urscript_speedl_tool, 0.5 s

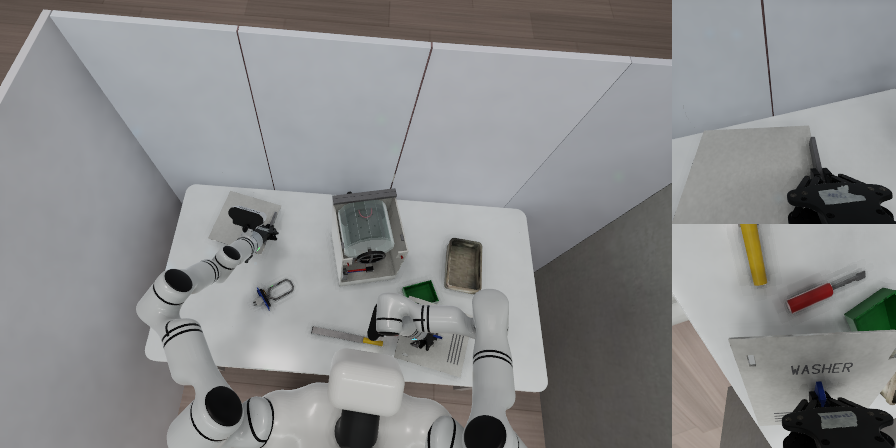R 305 1183 188, 51 86 1, 28 -18 94, 7. L -186 1188 522, 19 76 62, 96 1 -30, 7. Camera 1269, 2 91 41, 100 -2 0

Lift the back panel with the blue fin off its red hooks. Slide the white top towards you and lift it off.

speedl(in_tool([0.017, -0.038, 0.125, -0.02, -0.24, -0.59]), a=5) # right
rq_move(255) # right
speedl(in_tool([-0.041, -0.007, 0.060, 0.03, 0.01, -0.04]), a=5) # left
rq_move(150) # left
